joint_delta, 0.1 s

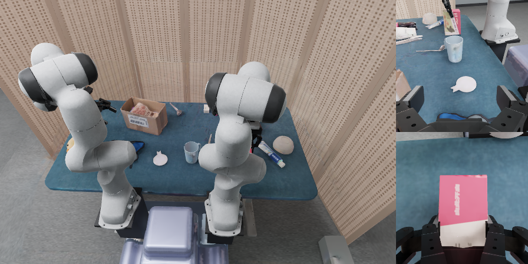R joints -16 -18 -4 -163 -9 126 124, 244 -357 131, -34 2 -94, 4 100 0, 42. L joints 13 1 30 -134 -33 79 109, 311 338 262, -17 -88 -45, -98 19 0, 85. Camera -537 -157 1066, 69 4 -72, 6 -100 0

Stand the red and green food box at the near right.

R500501500501499500500467 L500500500500500500500501
